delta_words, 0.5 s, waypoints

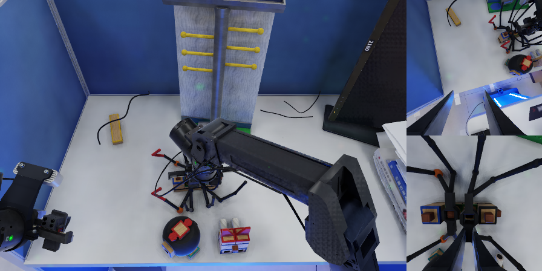R 6 643 387, -3 97 25, 99 0 11, 12. L -269 488 216, 14 82 55, 97 0 -26, 50. Camera 703, 1 76 65, 100 -1 0

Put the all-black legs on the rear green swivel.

R left 1 down 6 away 1 tipaway 0 close 12 L right 0
